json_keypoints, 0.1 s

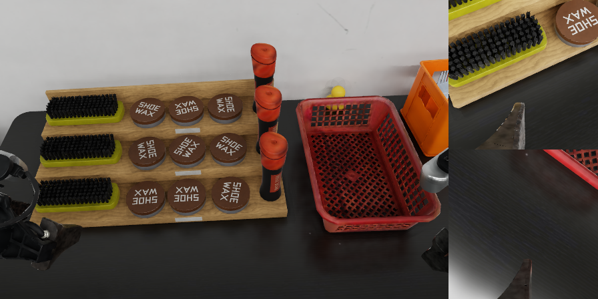R 211 -230 149, 25 13 -96, 56 -83 4, 82. L 257 276 151, 55 -28 -79, -44 -90 1, 82. Camera 0 34 569, 66 2 -75, -3 -100 -4
{"right": {"points": [181.4, -245.6, 264.6, 182.5, -188.4, 147.5, 239.6, -272.6, 151.2]}, "left": {"points": [190.9, 309.5, 245.6, 234.4, 230.3, 151.7, 279.3, 321.5, 150.6]}}

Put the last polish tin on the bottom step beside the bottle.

{"right": {"points": [181.4, -245.6, 264.6, 182.4, -188.3, 147.4, 239.7, -272.9, 151.1]}, "left": {"points": [183.0, 316.4, 251.8, 226.7, 235.8, 159.0, 272.9, 327.1, 157.8]}}
